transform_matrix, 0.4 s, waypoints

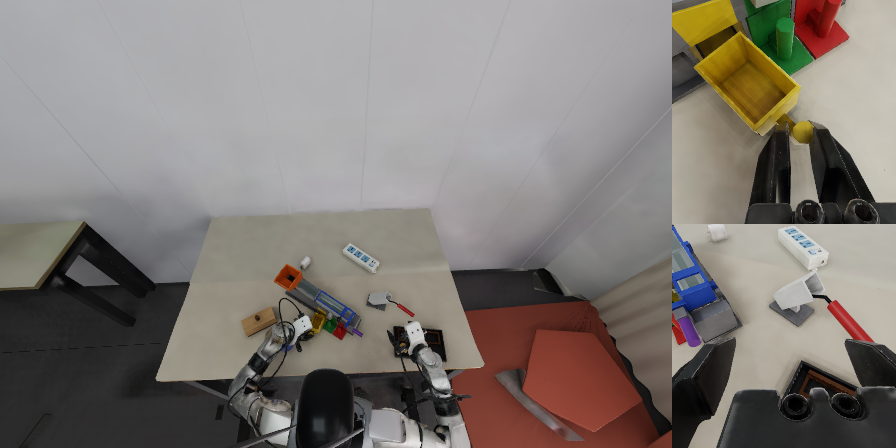R 290 -222 132, 79 38 -47, 43 -90 -1, 80. L 292 96 37, 28 -60 -75, -90 -43 1, 13. Camera -47 -39 1093, 65 4 -76, 3 -100 -3
right matrix: 0.429 0.431 0.794 0.290 0.199 -0.902 0.383 -0.222 0.881 -0.007 -0.473 0.132; gripper: 0.080
left matrix: 0.333 -0.902 0.276 0.292 -0.674 -0.432 -0.599 0.096 0.659 0.013 -0.752 0.037; gripper: 0.013

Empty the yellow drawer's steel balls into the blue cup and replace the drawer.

right matrix: 0.429 0.431 0.794 0.290 0.198 -0.902 0.382 -0.222 0.881 -0.007 -0.473 0.132
left matrix: 0.330 -0.902 0.278 0.296 -0.665 -0.432 -0.610 0.091 0.670 0.017 -0.742 0.037; gripper: 0.000
